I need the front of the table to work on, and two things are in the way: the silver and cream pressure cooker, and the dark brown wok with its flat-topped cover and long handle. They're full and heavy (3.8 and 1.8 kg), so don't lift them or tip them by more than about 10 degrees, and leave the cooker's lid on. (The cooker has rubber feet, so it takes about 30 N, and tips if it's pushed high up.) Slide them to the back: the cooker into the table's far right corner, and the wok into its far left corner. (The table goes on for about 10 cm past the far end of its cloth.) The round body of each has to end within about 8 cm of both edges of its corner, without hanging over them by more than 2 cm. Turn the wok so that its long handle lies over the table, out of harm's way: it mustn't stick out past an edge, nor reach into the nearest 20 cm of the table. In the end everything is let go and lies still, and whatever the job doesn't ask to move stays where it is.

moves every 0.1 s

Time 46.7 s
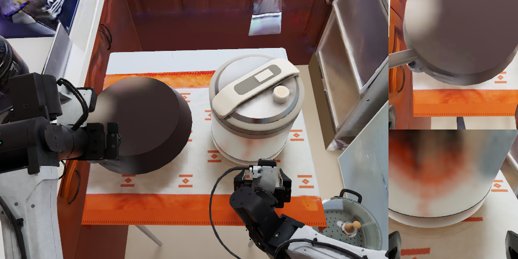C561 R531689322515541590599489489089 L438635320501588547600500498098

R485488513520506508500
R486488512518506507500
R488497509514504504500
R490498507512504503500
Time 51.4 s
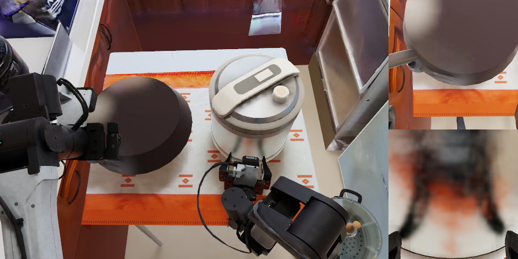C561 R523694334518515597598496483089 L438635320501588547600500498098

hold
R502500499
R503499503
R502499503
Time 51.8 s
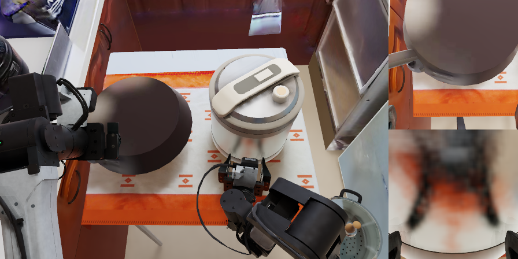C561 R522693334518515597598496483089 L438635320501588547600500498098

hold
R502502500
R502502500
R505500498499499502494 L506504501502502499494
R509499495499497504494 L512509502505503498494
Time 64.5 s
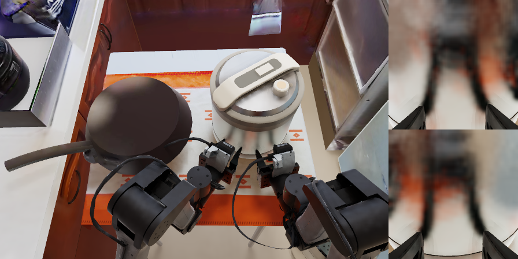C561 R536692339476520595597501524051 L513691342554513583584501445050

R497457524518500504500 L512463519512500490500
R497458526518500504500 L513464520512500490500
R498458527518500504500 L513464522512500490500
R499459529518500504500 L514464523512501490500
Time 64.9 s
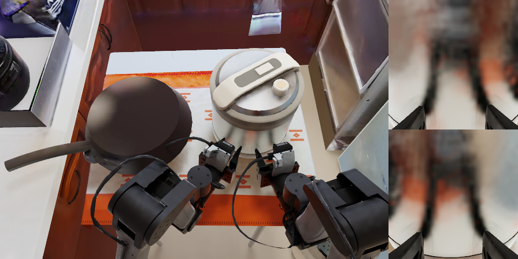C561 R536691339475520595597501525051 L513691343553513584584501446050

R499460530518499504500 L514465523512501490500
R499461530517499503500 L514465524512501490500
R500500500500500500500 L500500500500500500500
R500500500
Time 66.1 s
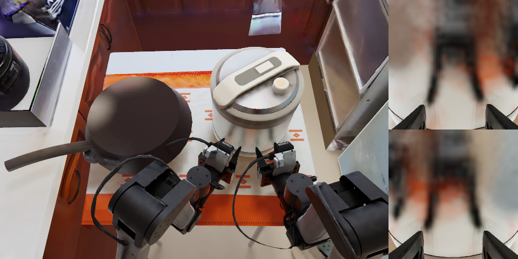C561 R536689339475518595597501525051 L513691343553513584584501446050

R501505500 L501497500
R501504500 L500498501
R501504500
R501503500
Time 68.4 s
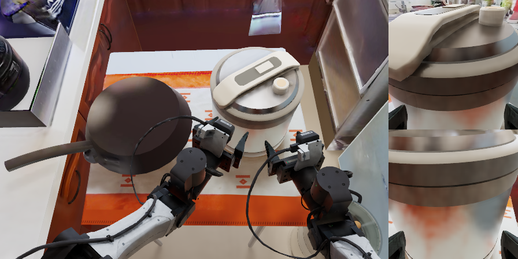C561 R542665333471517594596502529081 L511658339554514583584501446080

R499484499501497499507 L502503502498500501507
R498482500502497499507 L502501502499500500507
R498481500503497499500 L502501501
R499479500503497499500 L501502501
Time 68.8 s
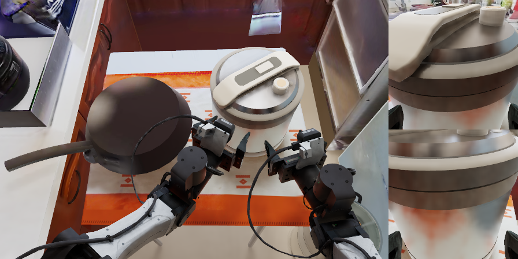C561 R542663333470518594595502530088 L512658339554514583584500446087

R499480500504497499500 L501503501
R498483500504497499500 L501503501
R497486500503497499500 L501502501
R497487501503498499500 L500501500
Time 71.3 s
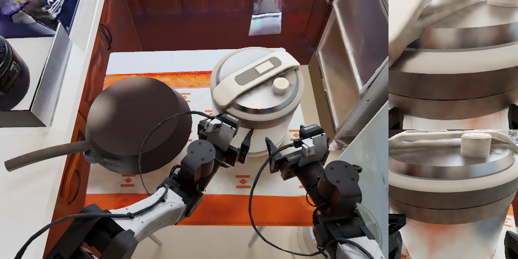C561 R542658333468516593594500533088 L515664345553518583584500446087

L505470511508500494500
L506455513512500491500
L506454513512501491500
L508444515513501490500
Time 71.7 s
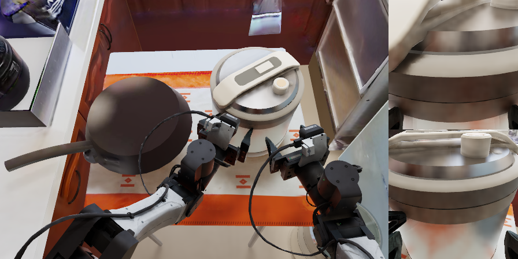C561 R542659333468516593594500533088 L514664345552517584585499448087

L510434518515501490500
L512432521513501491500
L513432522512501491500
L510434522513503492500
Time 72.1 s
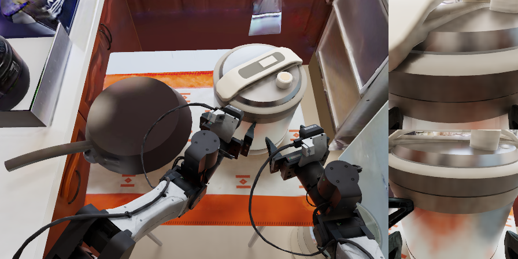C561 R542659333468516593594500533088 L516661347551519584585500448087

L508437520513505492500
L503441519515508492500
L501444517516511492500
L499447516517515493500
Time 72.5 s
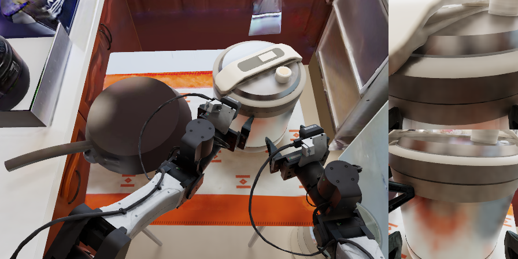C561 R542659333468516593594500533088 L515658351555521581583499444087

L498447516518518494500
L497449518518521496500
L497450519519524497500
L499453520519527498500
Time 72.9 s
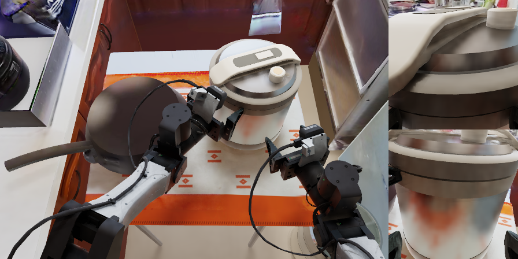C561 R542659333468516593594500533088 L509653356568517571573500431088

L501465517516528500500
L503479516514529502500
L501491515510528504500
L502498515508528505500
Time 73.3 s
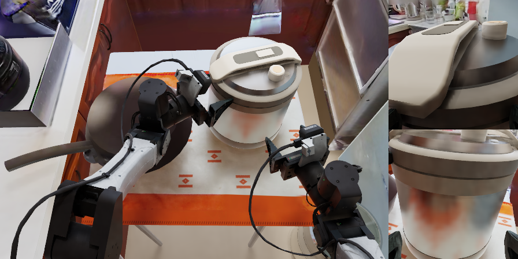C561 R542659333468516593594500533088 L505650363584514553553503415088

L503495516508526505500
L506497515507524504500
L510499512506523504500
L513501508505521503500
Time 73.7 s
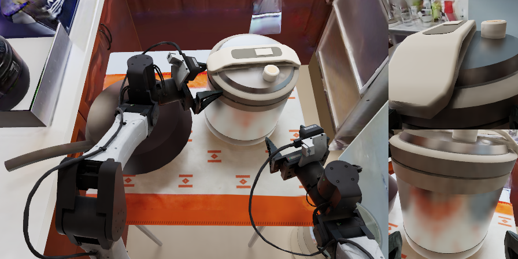C561 R542659333468516593594500533088 L502650370592515535535505406088

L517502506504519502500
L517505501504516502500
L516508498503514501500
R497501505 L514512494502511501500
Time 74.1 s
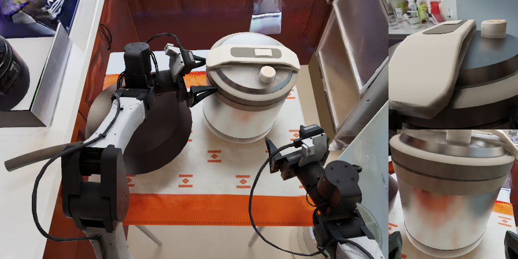C561 R542659333468516593594500533088 L500650373595515526525507403088

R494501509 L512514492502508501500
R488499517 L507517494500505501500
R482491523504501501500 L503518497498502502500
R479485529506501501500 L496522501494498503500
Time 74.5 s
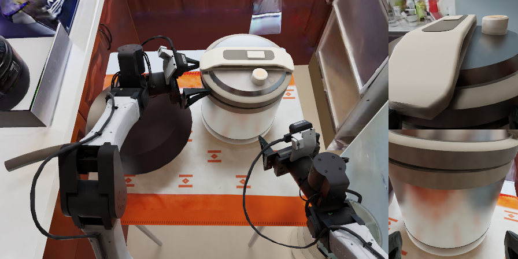C561 R538664337467522592594501534088 L495653372596516524524505403088

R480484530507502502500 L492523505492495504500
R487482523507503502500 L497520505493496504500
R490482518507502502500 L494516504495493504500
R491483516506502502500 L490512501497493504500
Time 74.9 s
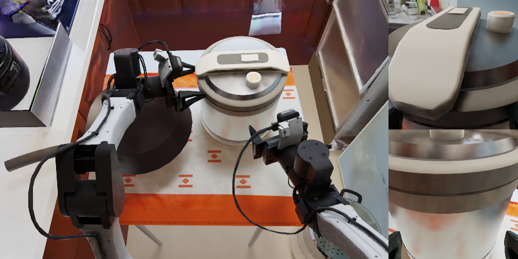C561 R533663344468520592594500533088 L493656372595518525526500403088

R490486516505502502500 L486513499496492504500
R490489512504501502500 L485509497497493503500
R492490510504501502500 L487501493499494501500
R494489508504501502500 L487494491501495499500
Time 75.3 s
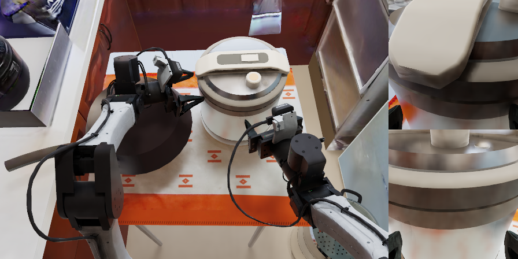C561 R531662347468520593595499532088 L491661372593523530532498405088

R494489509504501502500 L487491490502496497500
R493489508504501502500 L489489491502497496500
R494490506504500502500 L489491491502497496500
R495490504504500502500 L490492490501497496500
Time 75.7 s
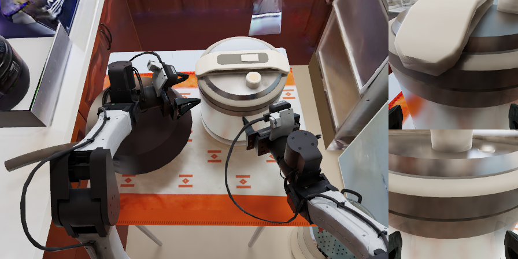C561 R530662350469520593595499532088 L487661370591520535536498407088

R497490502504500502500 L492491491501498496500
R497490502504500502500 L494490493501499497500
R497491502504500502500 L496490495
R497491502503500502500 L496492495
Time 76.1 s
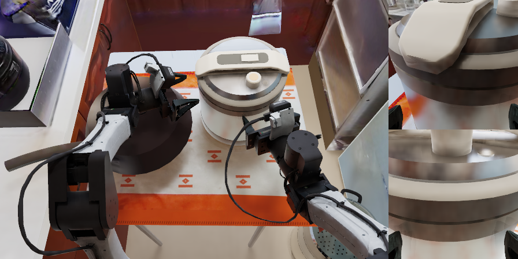C561 R530661350469518593595499532088 L487660370591518537538499407088

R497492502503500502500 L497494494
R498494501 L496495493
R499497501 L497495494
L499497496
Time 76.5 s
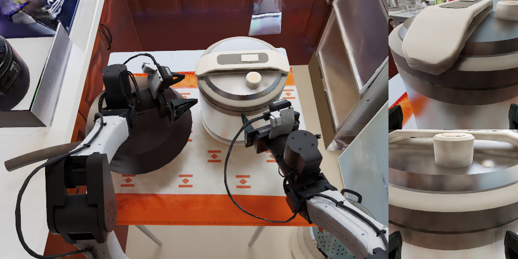C561 R529660350469515594595500532088 L486659369591517538539499408088

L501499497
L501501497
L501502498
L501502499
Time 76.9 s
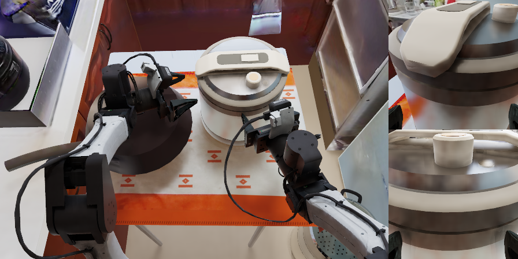C561 R529660350469515594595500532088 L486658368591517537538499407088

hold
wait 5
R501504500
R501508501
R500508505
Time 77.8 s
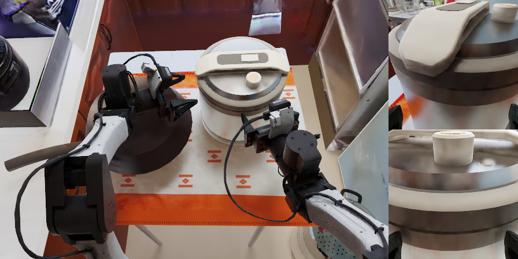C561 R529661351469515594595500532088 L486658368591517537538498407088

R499506509
R498498510501500500500
R498489510504500501500
R498471511509500502500
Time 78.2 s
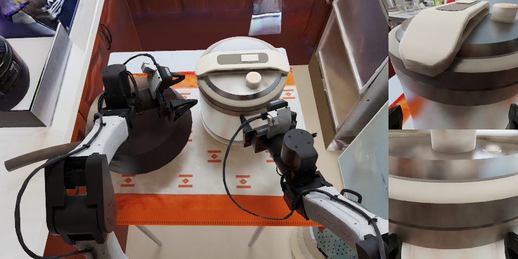C561 R528663352469517593595500532088 L486658368591517537538498407088

R497456513514500504500
R497454513514500504500
R497445516516500504500
R496435518517501505500
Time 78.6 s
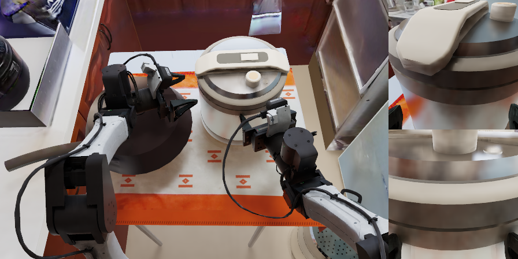C561 R528662352468517593595500532088 L486658368591517537538498407088

R495432522516501504500
R494433523515501504500
R497436521515499504500
R499441519514497503500
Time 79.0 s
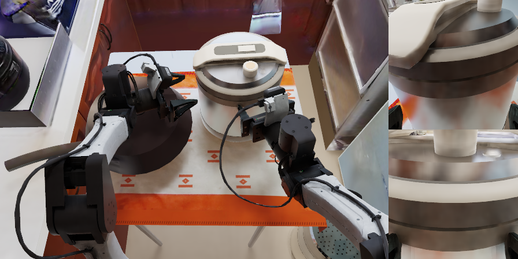C561 R527658357469520593595500532088 L486658368591517537538498407088

R503445516516494503500
R506446514517490502500
R510450514518487501500
R512453514517484499500
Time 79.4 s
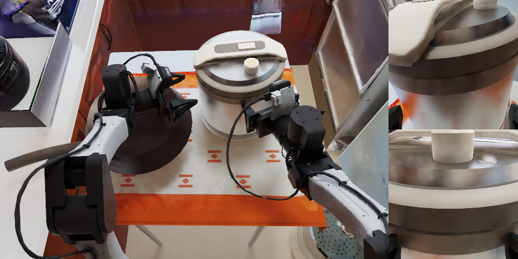C561 R529656359461520590592501540088 L486658368591517537538498407088

R513454515518480497500
R513456516518477496500
R512462517516475495500
R510468516514474495500
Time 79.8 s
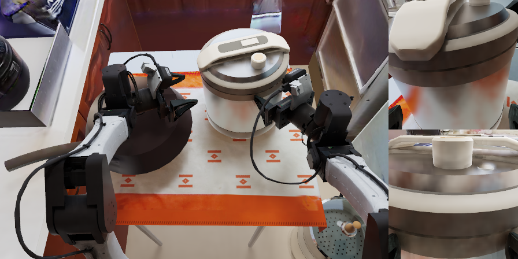C561 R537654363445518581583500556088 L486658368591517537538498407088

R509473516513474495500 L499501497500497500500
R507479515511474495500 L499501493500494500500
R504484514509473495500 L507501488501488500500
R502488514508473495500 L515492486503482500500
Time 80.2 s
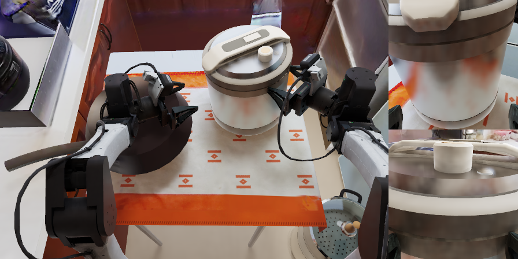C561 R543652370429517568569498572088 L486664365589520541543493410088

R497490512507474496500 L524482487507478500500
R493492510507475496500 L527476491509475500500
R489494508506477497500 L524477496509472500500
R485495506506479498500 L520481499507470499500
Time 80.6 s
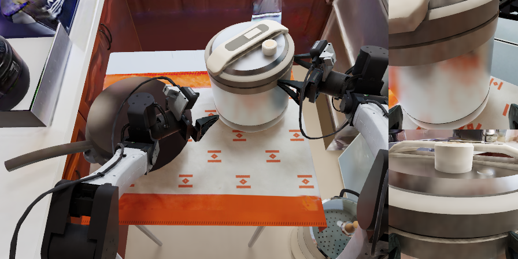C561 R548651376418517555555497583089 L498664357580521556558496418088

R482496503505482499500 L518483501507469498500
R479497500505484499500 L517483501506469498500
R480501496505487499500 L516483501506468498500
R481505492505489500500 L515481501507468498500
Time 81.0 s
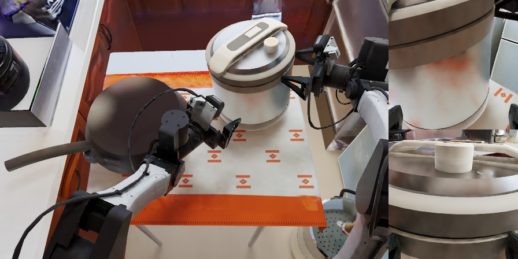C561 R549652378415518549549497587089 L509664354568522570572498430088

R489511488503493500500 L513482501507468497500
R496515486501496500500 L511483502506467497500
R502518484497504499500 L510485503506467496500
R505516485495510498500 L511487505505467496500
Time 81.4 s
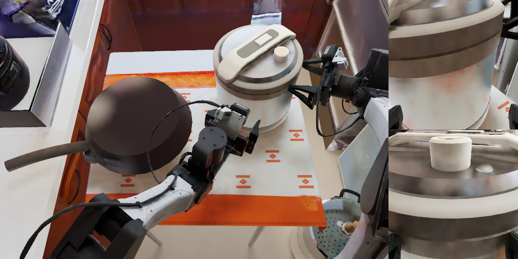C561 R555659373415518550551502586089 L521664350548521585587502450088

R497506491497509497500 L504486510505474496500
R497493496500508495500 L500485511505476496500
R500490492501506497500 L498486511504479496500
R502490489501506498500 L501488509504481496500
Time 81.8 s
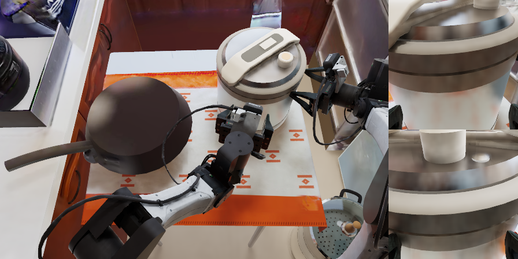C561 R557660371421522557558502581089 L524662352532518593594502467088

R503490489500505499500 L503491505503486497500
R505492487500504501500 L500494505502489498500
R506495486500503502500 L498494508501490498500
R507497484500503503500 L499493508501492498500
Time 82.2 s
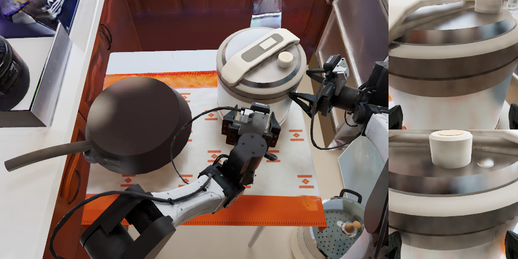C561 R557660369423522559561501579089 L526662352525517595597502474088

R507495485501503503500 L500494508501493498500
R508493486502504503500 L499495506501494498500
R507491486503504504500 L499496504501495499500
R506491488502503503500 L499496502501496499500
